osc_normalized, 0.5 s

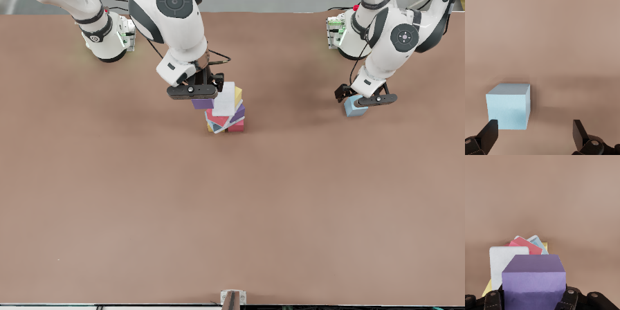R 394 -80 280, -2 5 -100, 1 -100 -5, 54. L 311 435 107, -8 -1 -100, 12 -99 0, 86. Camera 856 27 1053, -33 -2 -94, 0 100 -2

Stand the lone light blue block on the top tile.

[0.008, 0.183, -0.009, -0.008, -0.001, 0.019, 0.70, -0.019, 0.155, -0.087, 0.006, 0.024, 0.016, -1.00]
